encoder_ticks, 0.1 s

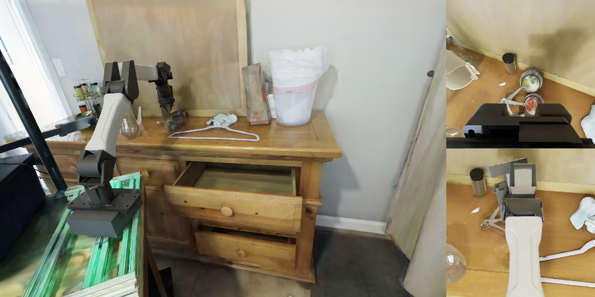R joints 0 142 132 -35 -15 -12, 618 36 95, 69 26 -68, 33 -94 -3, 16. Camera -425 -466 385, 88 20 -44, 17 -98 -10
2050,3658,3548,1648,1878,1909,16

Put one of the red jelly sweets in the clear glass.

2029,3700,3596,1682,1846,1879,15
